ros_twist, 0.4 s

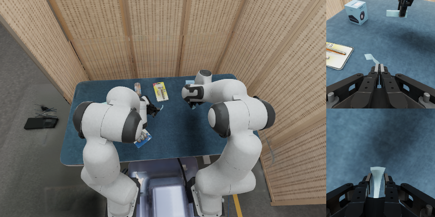R 539 -211 111, -3 4 -100, -52 86 5, 20. L 495 45 120, 35 -68 -64, -89 -46 0, 2. Camera -109 41 1140, 51 -3 -86, -1 -100 3

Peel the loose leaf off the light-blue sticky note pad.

right_twist: {linear: {x: -0.004, y: -0.081, z: -0.152}, angular: {x: -0.02, y: -0.02, z: 0.00}}
right_gripper: {position: 0.000}
left_twist: {linear: {x: -0.001, y: 0.000, z: -0.097}, angular: {x: -0.02, y: 0.01, z: 0.01}}
left_gripper: {position: 0.000}
